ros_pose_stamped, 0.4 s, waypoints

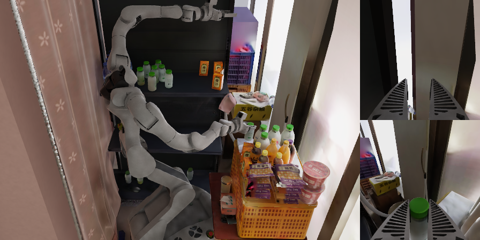R 799 26 447, 85 33 -41, 36 -93 1, 44. L 782 381 1086, 97 17 -16, 17 -98 0, 58. Camera -281 -1383 1661, 31 77 -56, 93 -37 0
right_pose: {position: {x: 0.7990, y: 0.0263, z: 0.4471}, orientation: {x: -0.825, y: -0.157, z: -0.534, w: 0.098}}
right_gripper: {position: 0.0436}
left_pose: {position: {x: 0.7818, y: 0.3809, z: 1.0860}, orientation: {x: -0.758, y: -0.067, z: -0.647, w: 0.055}}
left_gripper: {position: 0.0581}

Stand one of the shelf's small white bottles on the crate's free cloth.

right_pose: {position: {x: 0.8020, y: 0.0282, z: 0.4235}, orientation: {x: -0.824, y: -0.155, z: -0.535, w: 0.099}}
right_gripper: {position: 0.0000}
left_pose: {position: {x: 0.7817, y: 0.3810, z: 1.0862}, orientation: {x: -0.758, y: -0.067, z: -0.647, w: 0.055}}
left_gripper: {position: 0.0591}
